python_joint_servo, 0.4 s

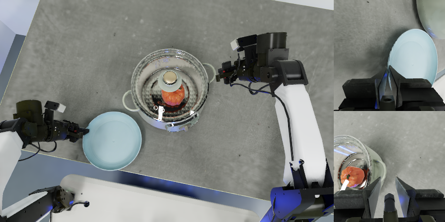R joints 14 119 113 -57 -21 -10, 479 -122 156, 30 46 -84, 51 -82 -26, 29. L joints 22 79 38 -44 35 24, 230 286 35, 25 -51 -83, -11 -86 50, 4. Camera 168 -6 813, 23 5 -97, 19 -98 0
right.servo_j([0.250, 2.086, 1.980, -0.988, -0.371, -0.168])
right.gripper.move(0.029)
left.servo_j([0.376, 1.379, 0.657, -0.772, 0.608, 0.412])
left.gripper.move(0.004)

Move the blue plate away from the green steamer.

left.servo_j([0.449, 1.499, 0.759, -0.817, 0.656, 0.509])
left.gripper.move(0.000)
